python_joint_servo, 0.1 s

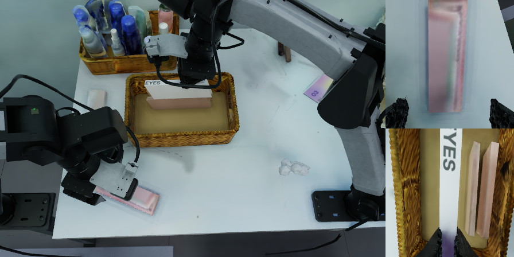R joints 53 129 131 -85 -14 -38, 241 -7 155, -13 24 -96, 99 4 -13, 12. L joints -74 76 50 -53 9 37, 43 156 84, -10 -22 -97, -92 38 1, 71. Camera -120 5 716, 41 -4 -91, -2 -100 3
right.servo_j([0.920, 2.253, 2.287, -1.481, -0.250, -0.660])
right.gripper.move(0.012)
left.servo_j([-1.287, 1.320, 0.868, -0.926, 0.157, 0.648])
left.gripper.move(0.071)

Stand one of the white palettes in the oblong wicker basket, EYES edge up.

right.servo_j([0.921, 2.242, 2.263, -1.467, -0.251, -0.663])
right.gripper.move(0.006)
